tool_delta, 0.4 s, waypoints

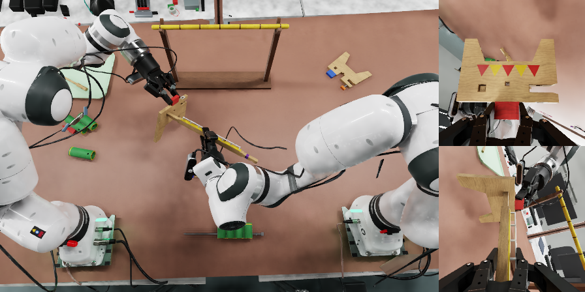R -66 827 358, -24 37 89, 25 -87 43, 33. L -185 828 500, 60 44 -67, 45 50 74, 40. Camera 1039, -2 93 36, 100 2 0

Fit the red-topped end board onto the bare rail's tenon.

R501502502500501502467 L503500494499500499460
